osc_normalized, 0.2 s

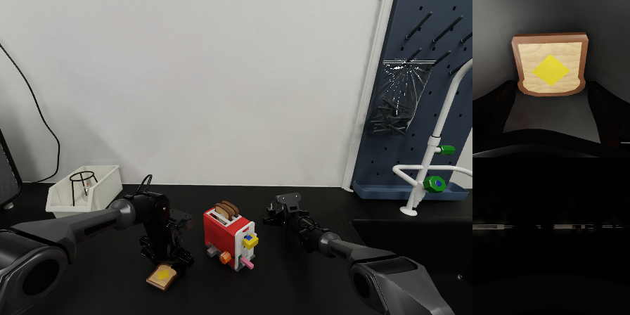R 688 -169 31, 93 25 -26, -26 97 0, 64. L 451 166 16, 19 -9 -98, 44 90 0, 79. Camera -1 -16 531, 92 0 -39, 0 -100 0

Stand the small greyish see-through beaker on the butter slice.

[-0.003, 0.000, -0.006, 0.000, 0.000, 0.000, -0.36, 0.000, 0.000, 0.000, 0.000, 0.000, 0.000, -0.88]
